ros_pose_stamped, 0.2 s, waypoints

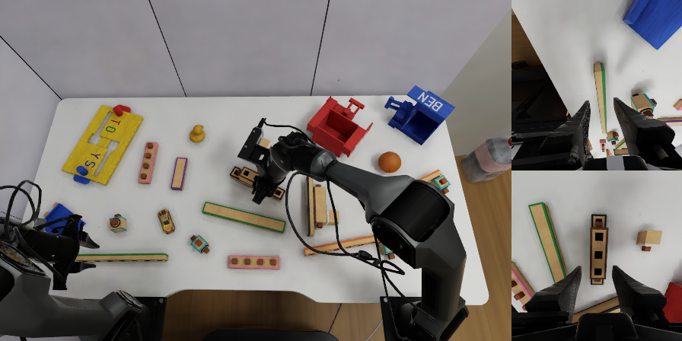R 325 12 69, 11 22 -97, 88 -47 0, 55. L 139 439 57, 0 -26 -97, 100 1 0, 41. Camera 12 8 854, 40 3 -92, 0 -100 -4
right_pose: {position: {x: 0.3255, y: 0.0116, z: 0.0694}, orientation: {x: -0.851, y: -0.509, z: -0.107, w: 0.066}}
right_gripper: {position: 0.0548}
left_pose: {position: {x: 0.1393, y: 0.4385, z: 0.0568}, orientation: {x: 0.698, y: 0.704, z: -0.091, w: 0.092}}
left_gripper: {position: 0.0410}

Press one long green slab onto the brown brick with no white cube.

right_pose: {position: {x: 0.3267, y: 0.0124, z: 0.0713}, orientation: {x: -0.851, y: -0.509, z: -0.110, w: 0.067}}
right_gripper: {position: 0.0555}
left_gripper: {position: 0.0402}
